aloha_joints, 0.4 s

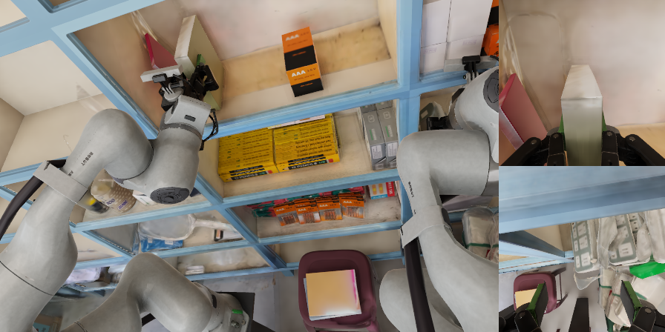R joints -4 -64 -8 -161 -3 125 -5, 346 -361 284, 48 1 -88, -3 -100 -3, 87. L joints -31 -53 9 -150 111 150 -104, 458 183 506, 100 5 3, 5 -100 -1, 34. Camera -158 -197 1006, 51 34 -79, 10 -94 -33
[-0.549, -0.933, 0.153, -2.617, 1.938, 2.612, -1.812, 0.39, -0.065, -1.110, -0.136, -2.809, -0.047, 2.187, -0.087, 1.00]

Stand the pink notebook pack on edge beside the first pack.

[-0.542, -0.914, 0.155, -2.615, 1.943, 2.594, -1.842, 0.00, -0.065, -1.110, -0.136, -2.809, -0.047, 2.187, -0.087, 1.00]
